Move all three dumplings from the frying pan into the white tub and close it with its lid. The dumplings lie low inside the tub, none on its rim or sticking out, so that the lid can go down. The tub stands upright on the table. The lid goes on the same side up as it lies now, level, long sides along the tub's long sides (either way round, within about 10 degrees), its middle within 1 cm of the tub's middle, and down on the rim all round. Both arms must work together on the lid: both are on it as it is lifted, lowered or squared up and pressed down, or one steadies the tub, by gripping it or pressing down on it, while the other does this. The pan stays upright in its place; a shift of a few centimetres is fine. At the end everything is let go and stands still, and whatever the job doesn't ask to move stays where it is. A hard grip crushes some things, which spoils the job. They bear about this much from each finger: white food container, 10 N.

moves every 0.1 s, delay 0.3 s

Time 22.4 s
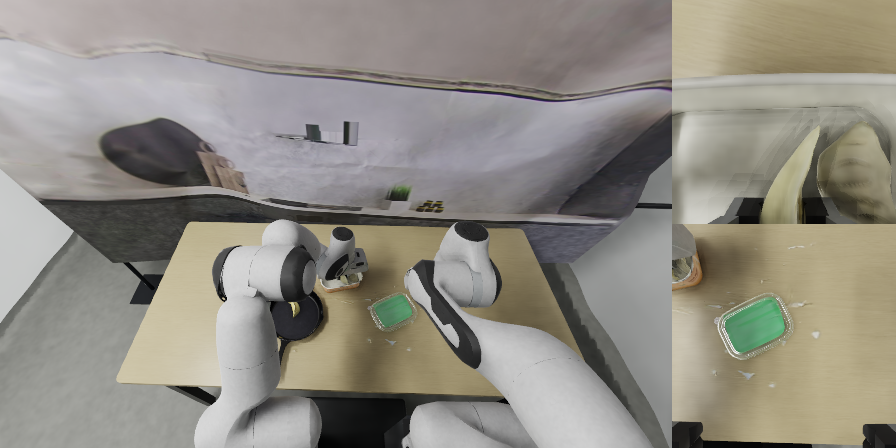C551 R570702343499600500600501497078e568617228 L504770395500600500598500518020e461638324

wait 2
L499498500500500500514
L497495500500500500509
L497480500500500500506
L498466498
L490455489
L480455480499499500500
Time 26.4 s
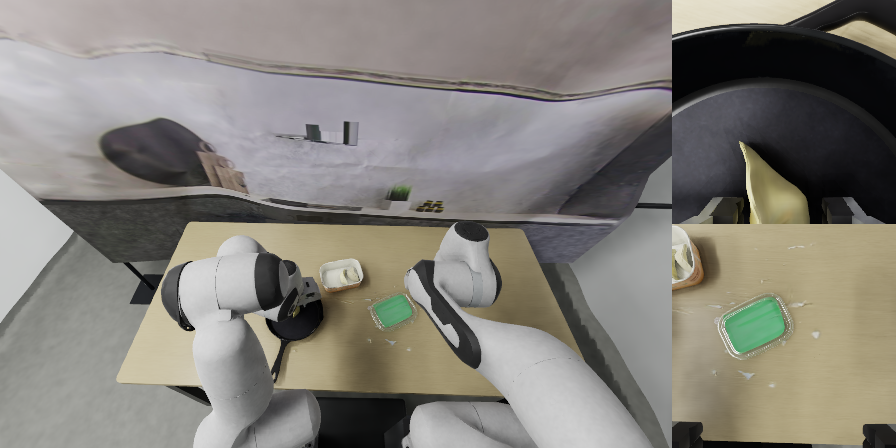C551 R570702343499600500600501497078e568617228 L459773365500600500595500531041e449626310

L500500500500500499493
L500500499500500499495
L500500500500500500493
L500500500500500500495
L501500500500500500495
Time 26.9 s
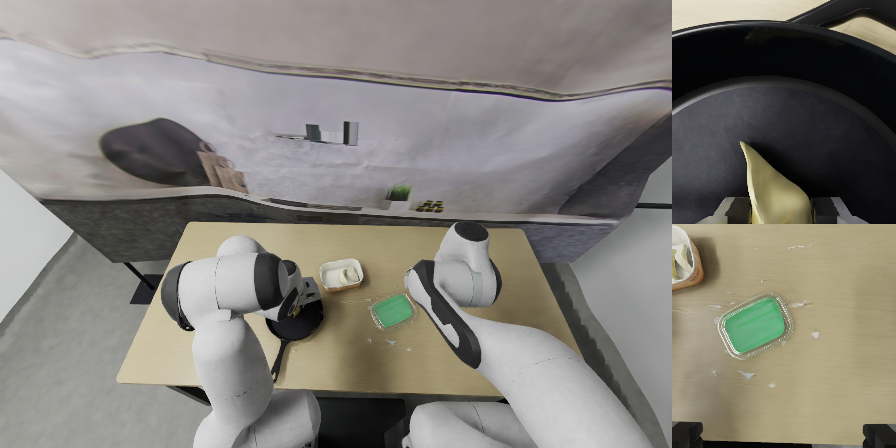C551 R570702343499600500600501497078e568617228 L459773365500600500595500531029e449626310

L500500500500500500506
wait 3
L500486500
L500473500
L502456501
L505452503
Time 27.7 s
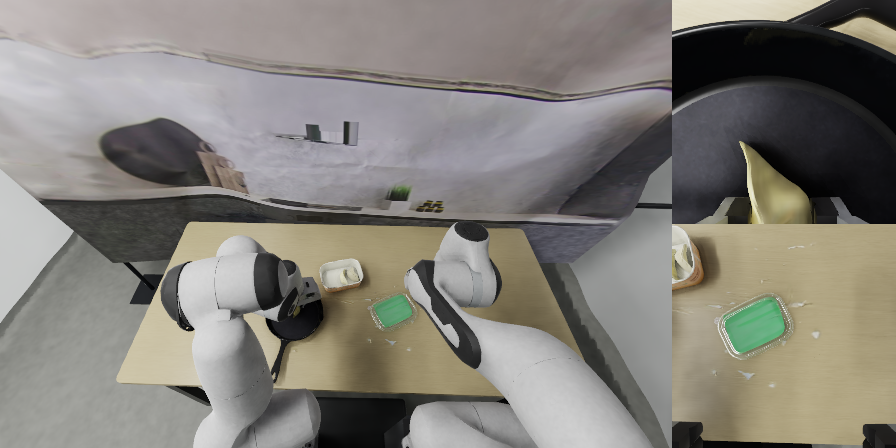C551 R570702343499600500600501497078e568617228 L460773365501600500595499531029e450624307

L521462516499502500500
L533473527499504500500
L544490538499504499500
L544499541499504499500
L540506538499504500500
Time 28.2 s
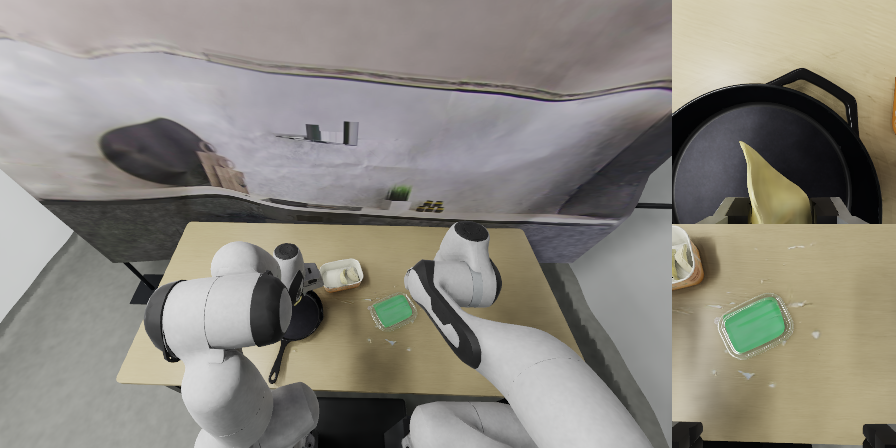C551 R570702343499600500600501497078e568617228 L467752371500600501596500528029e454618296

L536507535500503501500
L527506527
L521507522500502501500
L513506514
L508504511
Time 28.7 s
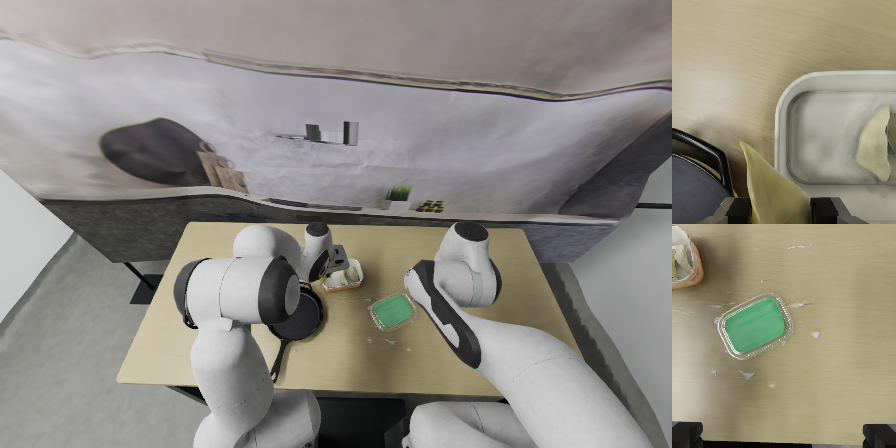C551 R570702343499600500600501497078e568617228 L489754389501600501598499522029e456624308

L503501504
hold
hold
hold
L503513501
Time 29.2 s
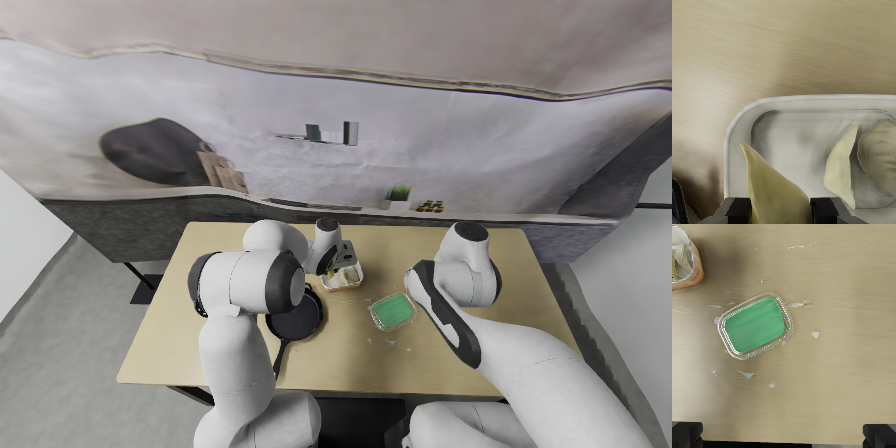C551 R570702343499600500600501497078e568617228 L493756393501600500598499520029e457629314

L506526503
L506535504
L502533503
L500521502
L503515502
L503507502
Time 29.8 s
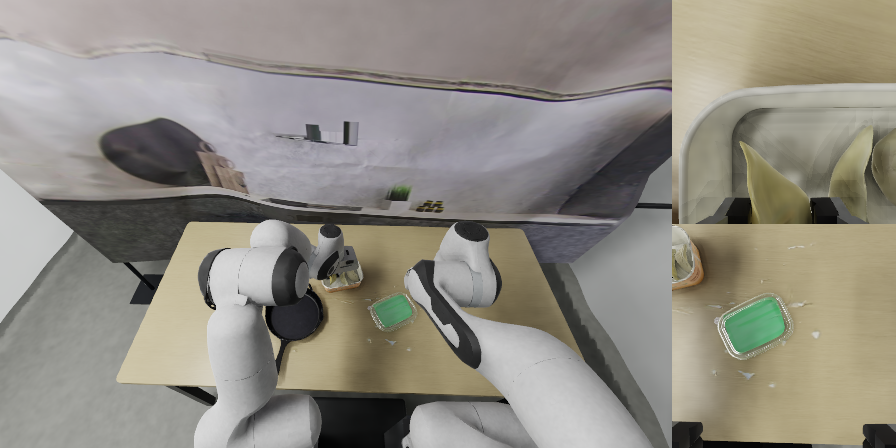C551 R570702343499600500600501497078e568617228 L494768393501600500598499520029e458633320

L501502502
hold
hold
hold
hold
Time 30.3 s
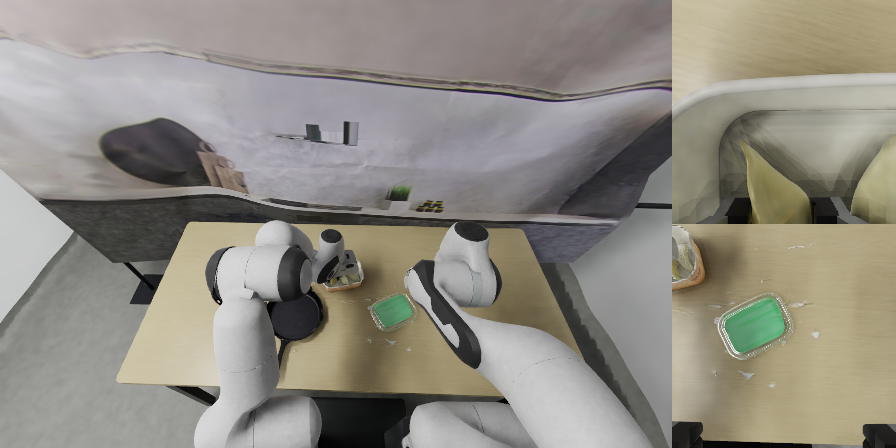C551 R570702343499600500600501497078e568617228 L495772394501600500598499520029e459637323

R501508505501490501460 L501497500500500500514
R502517510502480502460 L503495500500500500507
R504530516502470503475 L502480500
R505536520503463503500 L501466499
R505538522503460504509 L505453492
R505538522503459504500 L511451483
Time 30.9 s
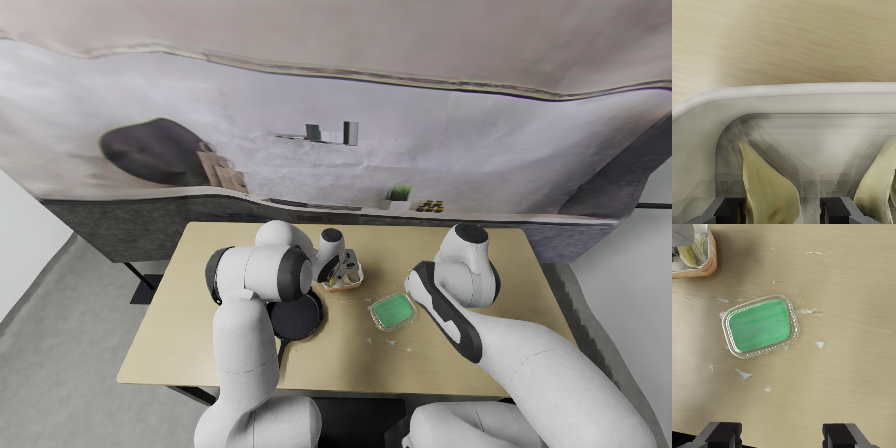C551 R571708347497600502597502526027e571615235 L496769394500600501598500520035e460634319

R504537523503458504500 L521469473502519499500
R504536524504458504500 L524484468505539498500
R504535521504459504500 L530500459507544496500
R504534519503458505500 L534502454507543496500
R504537520502460505500 L536503452507542497500
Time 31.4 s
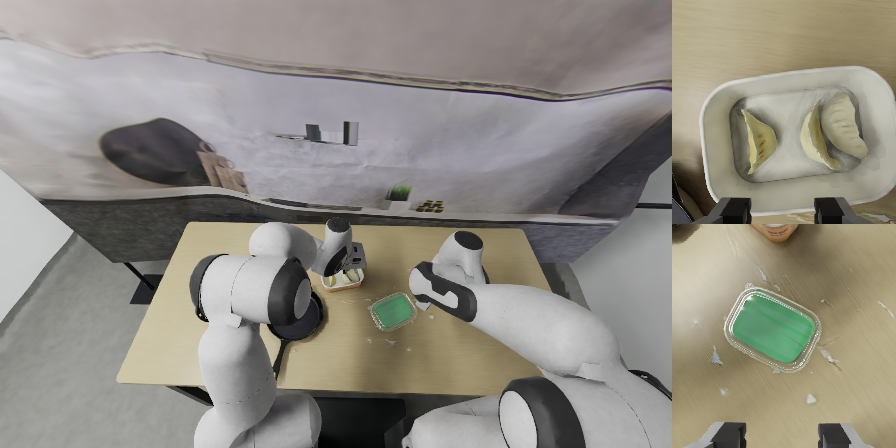C551 R574728358489599502549503587035e575611259 L504749385501600504600499491033e461623306

R504539522502463504500e476511559 L534503456507542498500
R503530516502476502500e480510543 L516503478504524498500
R503534515500481503500e479515546 L515511480502514498500
R503539517500479503500 L522519474503519498500
R504542518499481503500 L529526467502519497500
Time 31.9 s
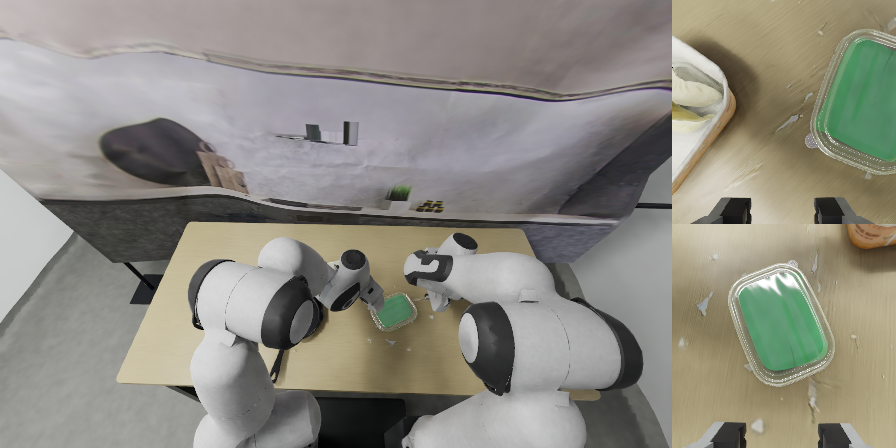C551 R576745366484599497489501599035e569615284 L520751362512599510569499427033e463620300

R502536515499484502500 L519524477501514497500
R500518509500489502500 L508517493501509499500
R501511505500493502500 L507512493501506499500
R500506502500497501500 L505504497
R500502501 L502501500
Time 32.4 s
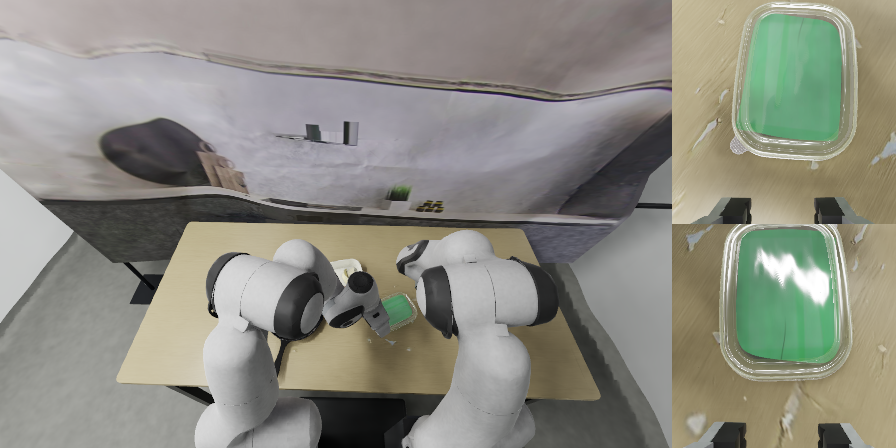C551 R577762373482598491459501591035e562623304 L529762350518598509545499411033e467623305

L499500502
hold
hold
hold
R498513499 L500513501
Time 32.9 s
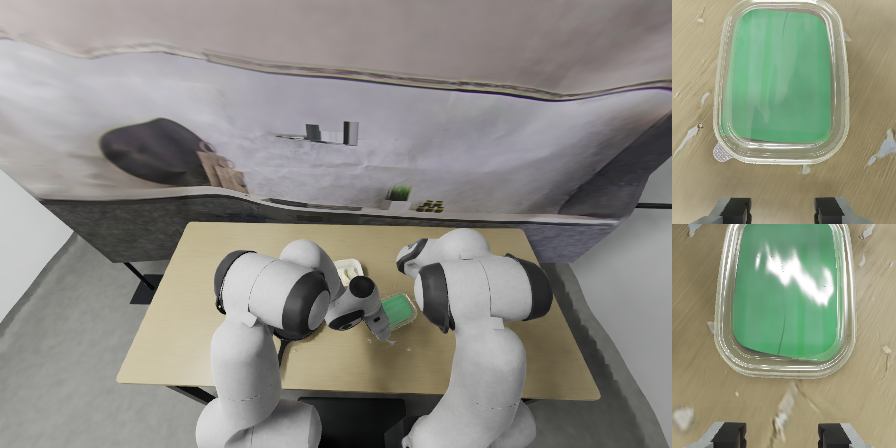C551 R577764373481598491456500590035e562626307 L530763350519598509544500410033e471626308

R496525498500501500500 L499526501500501500500
R495531498 L501531501
R494525499501501500500 L503526503
R494512499 L504513505
R495507498 L505508503
R496504498 L505503503
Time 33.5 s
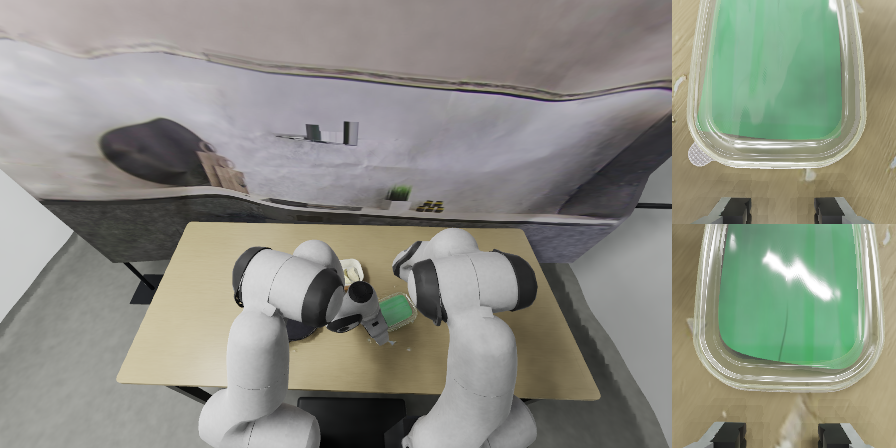C551 R575774372481598491458501591035e560630312 L530773350519598509542500409033e476631313

R496503498 L503502503
R496503498 L504502503
R496502498 L504502502
R496502498 L504502502
R496502498 L504502502
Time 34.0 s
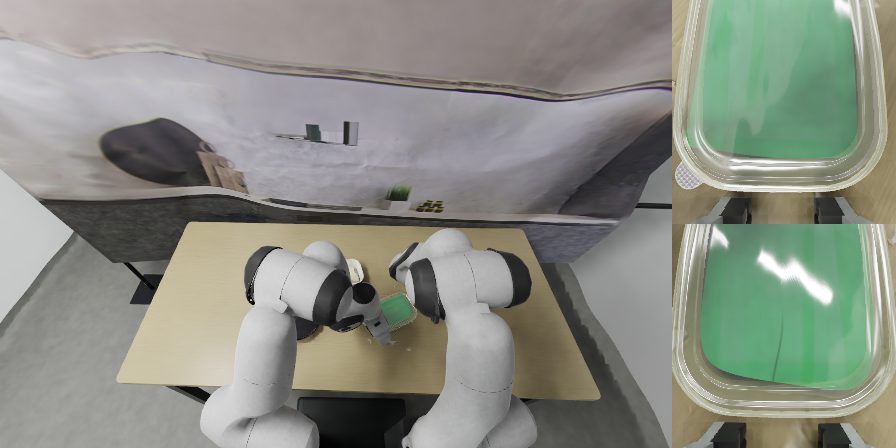C551 R573775371481598491458500591035e560631314 L532775351519598509542500409033e480633315

R496502498 L504502502
R496502498 L503502502
R496502498 L503502502
R496502498 L503502502
R496502498 L503502502
R496502498 L503502502
R496502498 L503502502
R496502498 L503502502
R496502498 L503502502
R496502498 L503502502
R496502498 L503502502
R495489497 L505489502
R494477497 L506477503
R491460498 L503460505
R488455498 L500453505
R478463501498502501500 L488458512500503499500
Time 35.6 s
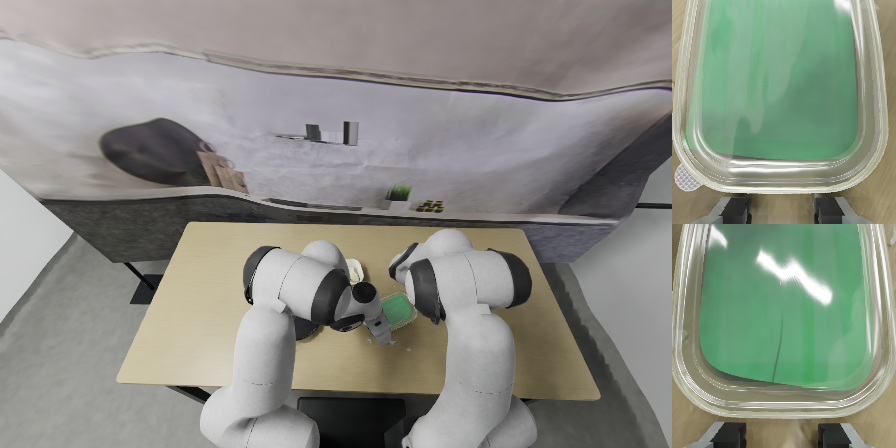C551 R574772372482598493458499591035e560629310 L532772351518598508542500409033e475631313

R468472505497505502500 L477466519499506500500
R461488510497506502500 L469480525499506500500
R460497511498505502500 L469489525499506500500
R461503511498506502500 L471494524499506501500
R460503513498506503500 L470495526499506501500
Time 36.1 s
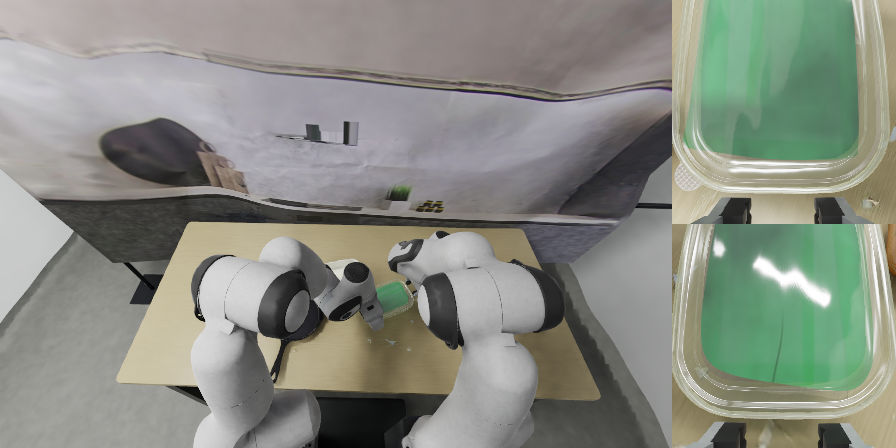C551 R563754376479598493464499593035e560621300 L520754359517598507536500407033e459622304

R459503514498506503500 L469497528499507501500
R459504513498507503500 L469498528499508500500
R460505514499505502500 L471501525499505500500
R462506515500502502500 L474502522500502499500
R469507512499502501500e493510511 L481504517500502500500
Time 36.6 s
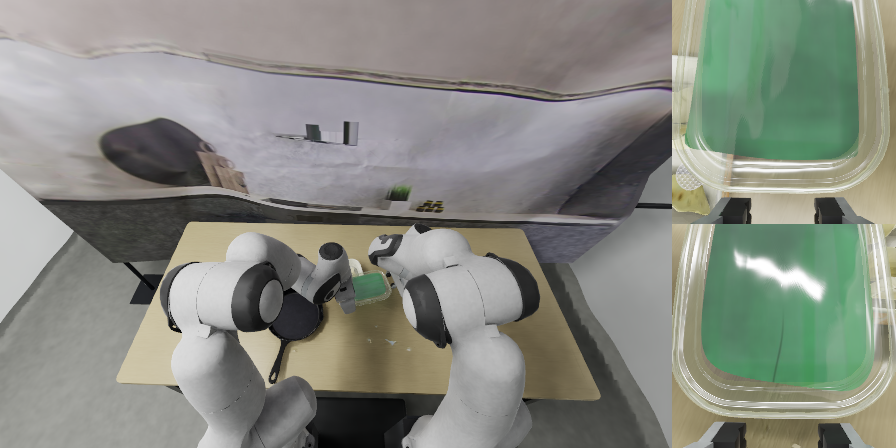C551 R545756384475596493476500597035e554624304 L501753372513599503524500403033e447622304

R473506509e495509510 L486504515
R481503506 L493503510500501499500
R485502504500500501500 L498501508
R490501500 L503500504
R493500499 L506499503
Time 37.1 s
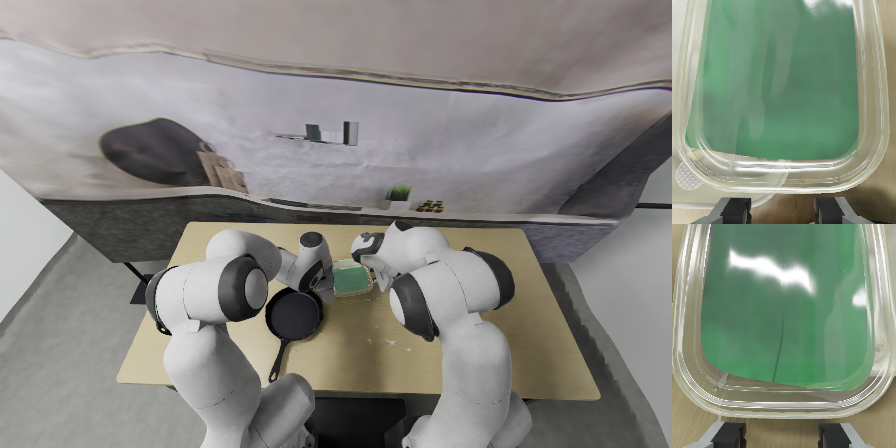C551 R533758391473596494479500598035e550629308 L488755381512599502521500402033e441625307

R495500498 L507499501
R494500498 L507499501
R494500498 L507499501
R494500499 L507499501
R494500499 L507499501
R494500499 L507499501
R494500499 L507499502
R494500499 L507499502
R494500499 L507499502
R494500499 L507499501
R494500499 L507499501
R493502510499500503500 L504499512500500501500
R492504522499500505500 L501498523500500503500
R491507528498499506500 L500498528499500505500
R491507524498499505500 L501500525499499504500
